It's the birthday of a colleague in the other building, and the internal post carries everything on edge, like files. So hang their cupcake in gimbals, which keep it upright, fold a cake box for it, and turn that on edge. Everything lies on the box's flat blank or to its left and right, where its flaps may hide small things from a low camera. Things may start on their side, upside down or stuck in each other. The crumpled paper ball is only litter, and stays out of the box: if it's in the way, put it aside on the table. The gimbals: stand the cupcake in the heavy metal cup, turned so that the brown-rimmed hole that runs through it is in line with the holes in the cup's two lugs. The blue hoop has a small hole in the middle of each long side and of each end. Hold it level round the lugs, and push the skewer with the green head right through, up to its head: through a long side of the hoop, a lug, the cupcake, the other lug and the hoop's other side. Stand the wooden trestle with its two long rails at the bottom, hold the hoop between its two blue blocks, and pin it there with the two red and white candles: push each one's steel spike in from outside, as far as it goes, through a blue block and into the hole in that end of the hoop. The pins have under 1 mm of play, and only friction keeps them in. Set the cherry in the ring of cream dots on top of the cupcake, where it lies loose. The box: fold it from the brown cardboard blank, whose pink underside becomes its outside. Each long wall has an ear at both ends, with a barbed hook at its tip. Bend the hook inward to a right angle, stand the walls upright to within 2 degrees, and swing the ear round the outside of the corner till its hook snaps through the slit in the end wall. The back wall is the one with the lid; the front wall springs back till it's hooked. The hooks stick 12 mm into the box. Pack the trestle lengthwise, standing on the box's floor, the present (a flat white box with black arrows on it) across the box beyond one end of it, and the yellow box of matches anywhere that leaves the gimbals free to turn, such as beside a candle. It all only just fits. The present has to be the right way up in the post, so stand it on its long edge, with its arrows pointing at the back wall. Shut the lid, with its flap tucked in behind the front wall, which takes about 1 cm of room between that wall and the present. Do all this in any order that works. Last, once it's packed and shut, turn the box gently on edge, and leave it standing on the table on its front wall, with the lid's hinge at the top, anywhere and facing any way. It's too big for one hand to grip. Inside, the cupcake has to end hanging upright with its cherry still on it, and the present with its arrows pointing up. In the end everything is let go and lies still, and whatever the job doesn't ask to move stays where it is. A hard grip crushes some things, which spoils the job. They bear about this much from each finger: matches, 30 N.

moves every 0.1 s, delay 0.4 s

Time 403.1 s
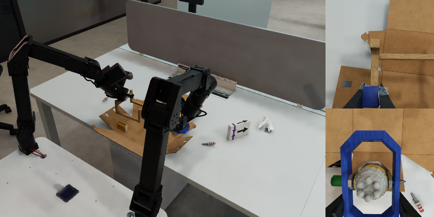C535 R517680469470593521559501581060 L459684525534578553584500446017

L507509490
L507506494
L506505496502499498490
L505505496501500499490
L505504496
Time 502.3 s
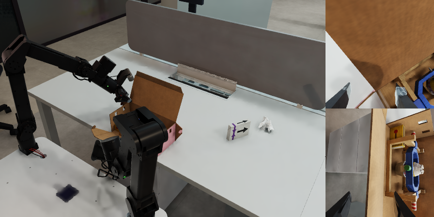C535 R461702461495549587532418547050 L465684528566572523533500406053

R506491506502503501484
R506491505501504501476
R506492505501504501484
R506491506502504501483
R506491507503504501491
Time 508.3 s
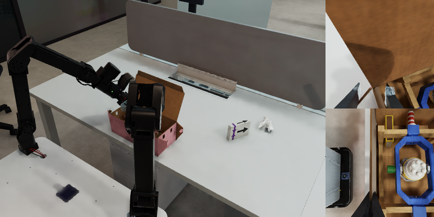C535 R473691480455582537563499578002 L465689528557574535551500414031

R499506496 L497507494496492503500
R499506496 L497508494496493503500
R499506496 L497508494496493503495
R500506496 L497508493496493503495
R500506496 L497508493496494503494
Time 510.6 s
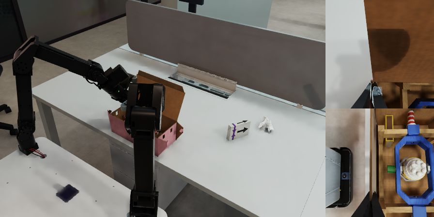C535 R473691480455582537563499578002 L463688527539579548579499438005

R499506496 L498506496498501501496
R499506496 L498506496498501501496
R500506496 L498506496497501502496
R500506496 L498506496497501502496
R500506496 L498506495497501502496
R500506496 L498506496498501501496
R500506496 L498506496498501501496
R500506496 L498505496497501501496
R500506496 L498506496497501502496
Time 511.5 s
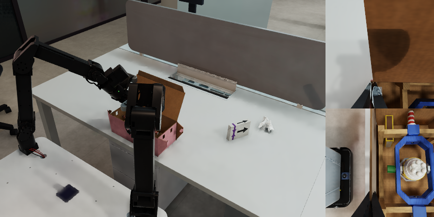C535 R473691480455582537563499578002 L463688527538579548579499439005

R500506496 L498506495497501502528
R500506496 L498506496497501501528
R500506496 L501499501501501499519
R500506496 L506486513506498496500
R500506496 L507485513506497495500
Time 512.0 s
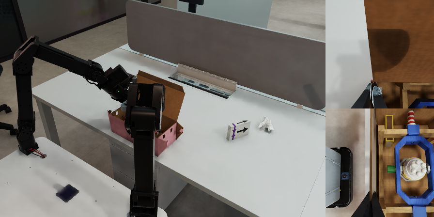C535 R473691480455582537563499578002 L463689526537580547579499438009

R500506496 L505488509505498496500
R500506496 L503493505503499498500
R499506496 L502496502
R499506496 L501498501
R500506496 L497484497499498500500
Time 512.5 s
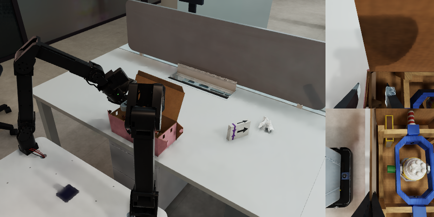C535 R473691480455582537563499578002 L462692525536582544578499438031

R500506496 L494470494497496501500
R500506496 L489477488492490503506
R500506496 L483495482488486505506
R500506496 L477508478486484507507
R500506496 L478509478485483507505
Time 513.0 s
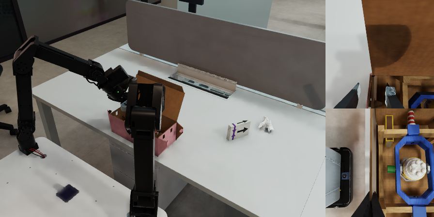C535 R473691480455582537563499578002 L462689525537581545579499438031

R500506496 L480507478485483506507
R500506496 L480507477485483506505
R500506496 L486506484490489505500
R500506496 L488505485491490504500
R500506496 L488504485491490504500
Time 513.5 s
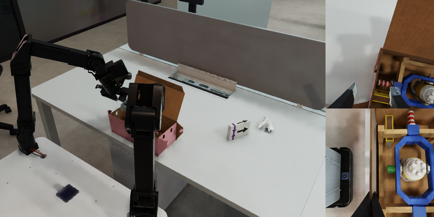C535 R473691480455581537563499578002 L456682519524589539589495455041

R500506496 L487505484490490504500
R500506496 L491505489493493504500
R500506496 L492505491494494503508
R500506496 L492504491494494503508
R500506496 L492503490494494503500
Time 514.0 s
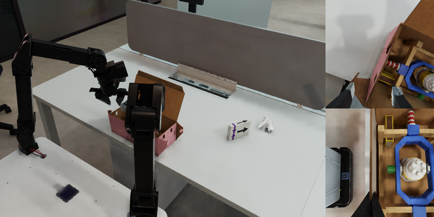C535 R473691480455581537563499578002 L450683512513595529596495474045

R500506496 L492503490494494503500
R500506496 L492504490494494503500
R500506496 L491504489494495504500
R500506496 L494503492495497503500
R500506496 L496503494497498502500
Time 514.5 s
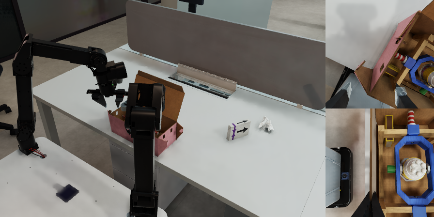C535 R473691480455581537563499578002 L447683509507597522599496485053

R500506496 L497503496498499502500
R499506496 L497503497498499502500
R500506496 L497503497498499502500
R500506496 L497503497498499502500
R500506496 L498502498
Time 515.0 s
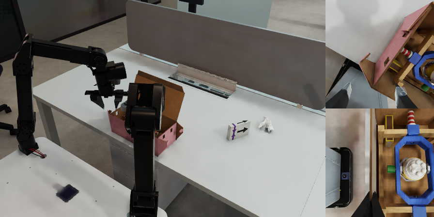C535 R473691480455581537563499578002 L445684506505598519599497490053

R500506496 L499501498
R500506496
R500506496
R500506496
R500506496
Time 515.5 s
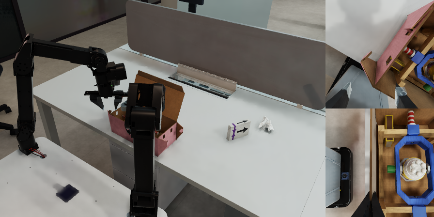C535 R473691480455581537563499578002 L445684506503598517600498491053

R500506496
R500506496 L501507501500502500500
R500506496 L501513502500504501500
R500506496 L502516503501506501494
R500506496 L502514504501505500494
R500506496 L503511504501504500500
R500506496 L502506503
R500506496 L501504505501510500483
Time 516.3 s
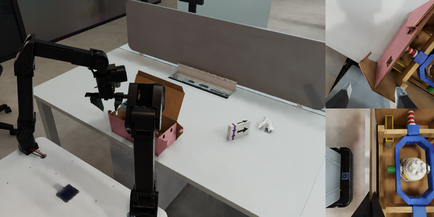C535 R473691480455581537563499578002 L445687506502599517599499489052

R500506496 L501503507501517500483
R500506496 L502501505501519500487
R500506496 L504498504501517499495
R500506496 L505498504501516498492
R500506496 L507498504501515497494
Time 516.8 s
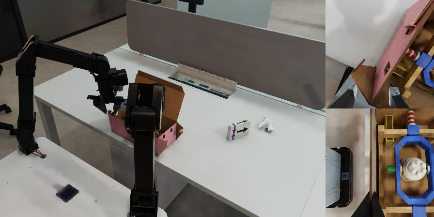C535 R473691480455581537563499578002 L445691506503599517598500478035

R500506496 L508498503501516497492
R500506496 L508498503502516497494
R500506496 L507497503502515497491
R500506496 L507497503501514497493
R500506496 L507498503501509497493
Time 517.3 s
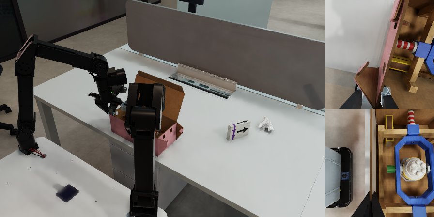C535 R473691480455581537563499578002 L445692507505599514589502455021

R500506496 L507498502501505497495
R500505496 L507498503502503497488
R500506496 L507498503502502497488
R500506496 L507497503502502497488
R500506496 L507497503502502497490
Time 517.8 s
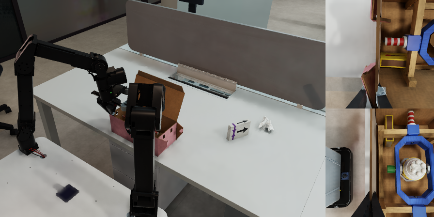C535 R473691480455581537563499578002 L446692507508599512580501440013

R500506496 L507498503502502497490
R499506496 L506498502502502498490
R499506495 L505498501
R499506495 L504498501
R499506495 L504498500
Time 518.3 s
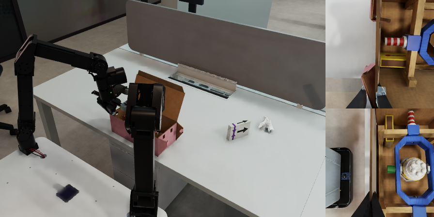C535 R473691480455581537563499578002 L447692507509599512579501439013

R499506495 L504498500
R499506495 L503498500
R498506495 L503499499
R498506494 L502499499
R498506494 L502499499
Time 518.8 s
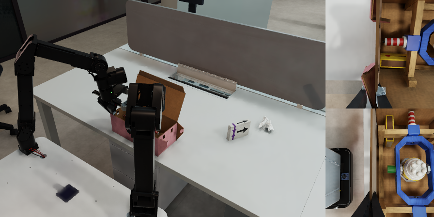C535 R474691481455581537564499577002 L447692508509599513579501438013

R498506494 L502499499
R498506495 L502499499
R498506494 L502499499
R498506494498498499498
R498506494498498499498
R498506494498498499498
R498506494498498499498
R498506494498498499498 L501500499499499499520
R498506494498498499498 L501500499499499499520
R497506494498498499498 L499501500499499500515
R497506495498498499498 L493502502
R497506495498498499498 L493502503
R497506494498498499498 L493502503
